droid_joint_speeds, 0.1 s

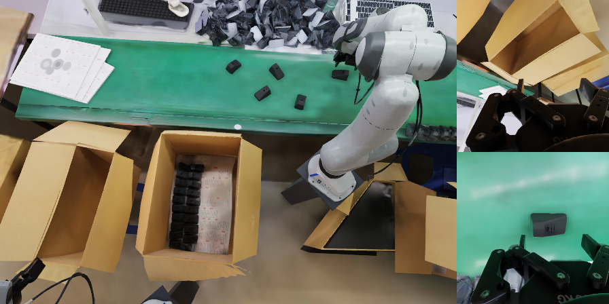R joints -23 15 -29 -137 14 149 -11, 293 -884 68, 0 0 -100, 79 61 0, 88. L joints 1 -63 8 -160 4 126 8, 353 525 406, 50 -2 -87, 2 100 -1, 88. Camera 91 12 1198, 20 -17 -97, -64 -77 0

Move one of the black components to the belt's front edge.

[-0.16, 0.35, 0.21, 0.00, 0.40, 0.27, -0.16, 0.00, 0.00, 0.00, 0.00, 0.00, 0.00, 0.00, 0.00, 0.00]
